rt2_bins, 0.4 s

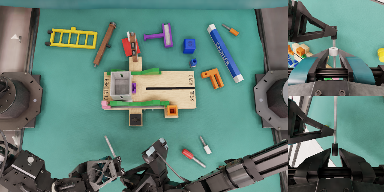R -239 65 63, 6 78 -62, 43 -58 -69, 14. L -204 99 82, 13 -46 -88, -28 83 -48, 20. Camera -130 10 673, 22 0 -98, 0 -100 0

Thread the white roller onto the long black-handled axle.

0 128 128 128 128 128 128 255 136 135 133 128 128 128 188
